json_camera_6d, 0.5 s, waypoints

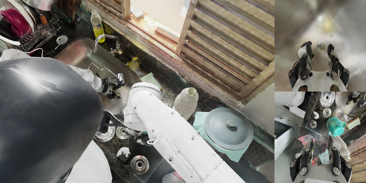R -16 127 729, -14 37 92, 14 -91 39, 48. L -112 8 1244, 57 24 79, 17 90 -39, 49. Camera 1179, 0 -40 -92
{"right": {"position": [-0.016, 0.127, 0.729], "rotation": [-0.981, -0.182, -0.073, 0.139, -0.910, 0.391], "gripper": 0.048}, "left": {"position": [-0.112, 0.008, 1.244], "rotation": [0.804, -0.362, -0.472, 0.174, 0.902, -0.394], "gripper": 0.049}}

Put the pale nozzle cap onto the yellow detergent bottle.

{"right": {"position": [-0.016, 0.127, 0.729], "rotation": [-0.981, -0.182, -0.073, 0.139, -0.910, 0.391], "gripper": 0.048}, "left": {"position": [-0.110, 0.013, 1.255], "rotation": [0.805, -0.359, -0.472, 0.171, 0.903, -0.395], "gripper": 0.047}}
